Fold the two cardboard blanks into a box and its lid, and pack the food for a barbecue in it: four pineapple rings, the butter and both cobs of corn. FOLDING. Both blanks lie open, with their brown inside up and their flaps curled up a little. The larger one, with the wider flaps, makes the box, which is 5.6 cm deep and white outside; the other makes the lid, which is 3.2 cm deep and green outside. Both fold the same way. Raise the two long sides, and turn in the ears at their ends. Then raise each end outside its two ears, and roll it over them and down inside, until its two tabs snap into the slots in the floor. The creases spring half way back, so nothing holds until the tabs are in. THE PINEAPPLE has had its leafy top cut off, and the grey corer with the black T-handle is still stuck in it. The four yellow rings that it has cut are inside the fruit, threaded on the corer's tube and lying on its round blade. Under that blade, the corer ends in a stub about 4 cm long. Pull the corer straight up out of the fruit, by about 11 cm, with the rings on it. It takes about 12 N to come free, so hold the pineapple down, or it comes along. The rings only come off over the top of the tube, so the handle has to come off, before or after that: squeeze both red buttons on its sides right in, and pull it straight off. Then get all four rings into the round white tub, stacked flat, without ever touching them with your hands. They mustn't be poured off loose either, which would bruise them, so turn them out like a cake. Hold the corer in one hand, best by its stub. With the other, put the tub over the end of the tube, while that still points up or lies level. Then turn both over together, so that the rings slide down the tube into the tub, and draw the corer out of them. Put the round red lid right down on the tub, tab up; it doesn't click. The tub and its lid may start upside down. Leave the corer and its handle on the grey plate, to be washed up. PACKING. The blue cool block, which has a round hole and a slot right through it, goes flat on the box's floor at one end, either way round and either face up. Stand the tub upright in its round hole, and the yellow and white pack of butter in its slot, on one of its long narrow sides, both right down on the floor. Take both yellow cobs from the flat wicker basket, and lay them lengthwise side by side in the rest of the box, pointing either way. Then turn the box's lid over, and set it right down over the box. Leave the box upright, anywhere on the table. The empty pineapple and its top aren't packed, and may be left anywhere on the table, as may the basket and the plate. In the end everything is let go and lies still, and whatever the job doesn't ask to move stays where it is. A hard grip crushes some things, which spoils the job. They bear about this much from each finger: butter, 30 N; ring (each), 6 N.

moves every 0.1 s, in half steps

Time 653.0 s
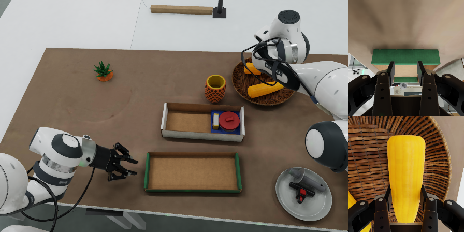C558 R587727446503598521514479597046e599644314 L452722331572570498503501600040e403593247

R500502498498500500460
R500502496498500500460
R500502496498500500460
R499502494
R499502494
R499502494
R499502494
R499502494
R499502494
R499502494
R499502494
R500502496
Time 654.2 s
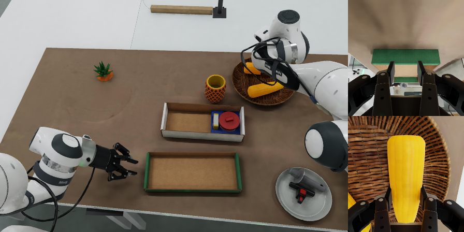C558 R587727447503598521513479597045e599644314 L452722331572570498502501600040e403593247

R500502496
R500502496
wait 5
R495454494
R491406489
R461376470498500500490
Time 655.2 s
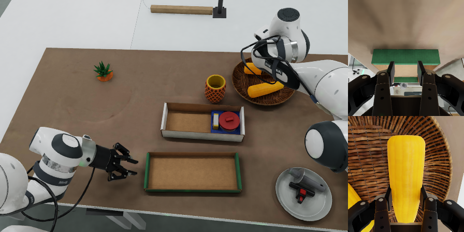C558 R587724445503598519513481597045e598643313 L452722331572570498502501600040e403593247

R433354455498500502490
R407354437
R396366422496500504490
R405392419
R420414424
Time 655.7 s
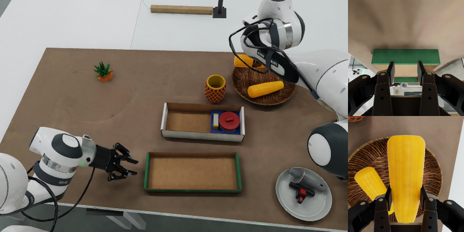C558 R570702435503599516512484598045e593630307 L452722331572570498502501600040e403593247

R433430430498502504490
R454448446
R452452447498502504490
R444454445498502504490
R433450438498500504490
